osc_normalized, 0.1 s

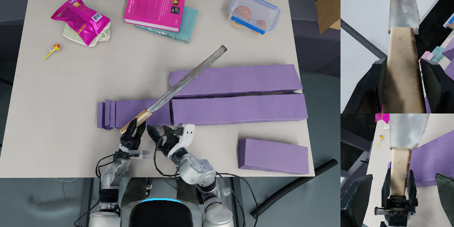R 268 18 181, 74 57 -35, 11 -62 -77, 66. L 296 82 132, 83 -40 39, 8 -60 -79, 34. Camera 151 7 854, 24 -4 -97, 2 -100 4

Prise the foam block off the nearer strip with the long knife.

[-0.001, 0.003, 0.000, -0.010, 0.002, -0.001, -0.56, 0.004, -0.015, 0.000, 0.011, -0.012, -0.006, 1.00]
